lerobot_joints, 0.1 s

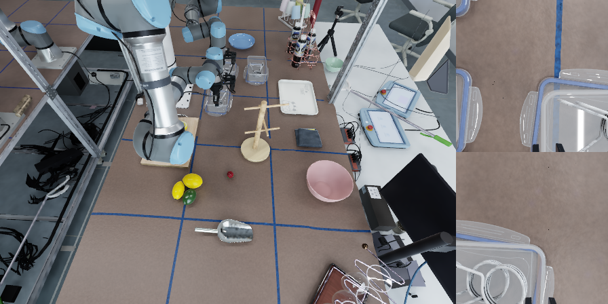R joints 21 -70 115 -90 104 74, 295 -168 89, 0 5 -100, 0 -100 -5, 20. L joints -18 -132 -101 -85 -102 -79, 292 21 90, 0 -6 -100, 0 -100 6, 20. Camera 396 -1134 1002, -2 57 -82, 100 5 1
{"right_j1.pos": 21.2, "right_j2.pos": -69.6, "right_j3.pos": 115.0, "right_j4.pos": -90.2, "right_j5.pos": 104.2, "right_j6.pos": 73.9, "right_grip.pos": 22, "left_j1.pos": -18.0, "left_j2.pos": -131.8, "left_j3.pos": -101.2, "left_j4.pos": -85.2, "left_j5.pos": -102.3, "left_j6.pos": -78.8, "left_grip.pos": 22}

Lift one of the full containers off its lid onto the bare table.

{"right_j1.pos": 20.5, "right_j2.pos": -69.9, "right_j3.pos": 112.7, "right_j4.pos": -87.4, "right_j5.pos": 103.7, "right_j6.pos": 74.3, "right_grip.pos": 1, "left_j1.pos": -17.6, "left_j2.pos": -131.3, "left_j3.pos": -98.9, "left_j4.pos": -88.0, "left_j5.pos": -102.1, "left_j6.pos": -79.0, "left_grip.pos": 0}
